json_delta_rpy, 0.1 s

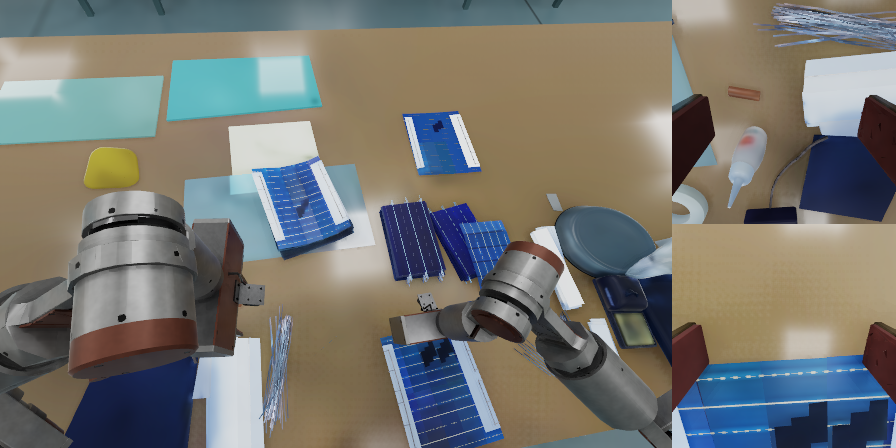R 407 -83 15, 13 1 -99, 12 -99 0, 78. L 420 249 168, 1 -1 -100, -100 0 -1, 71. Camera 311 125 676, 44 -6 -89, -4 -100 5

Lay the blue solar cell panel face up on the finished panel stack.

{"right": {"position": {"x": -1.0, "y": 0.0, "z": 0.0}, "grip": 0.93}, "left": {"grip": 0.83}}
